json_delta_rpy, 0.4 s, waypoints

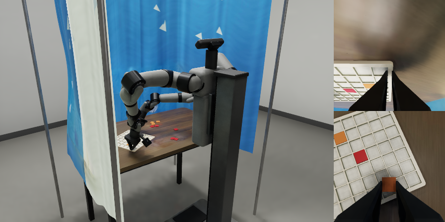R 452 181 36, 1 55 -83, 100 -3 0, 24. L 275 313 17, 24 9 -97, -35 94 0, 7. Camera -852 983 719, 72 -60 -34, -64 -77 0

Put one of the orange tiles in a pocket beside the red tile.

{"right": {"position": {"x": -20.6, "y": 46.0, "z": 4.1}, "rotation": {"roll": 0.4, "pitch": 0.0, "yaw": 14.2}, "grip": 0.20}, "left": {"position": {"x": -0.2, "y": -0.2, "z": 0.1}, "rotation": {"roll": -0.1, "pitch": 0.0, "yaw": 0.0}, "grip": 0.02}}
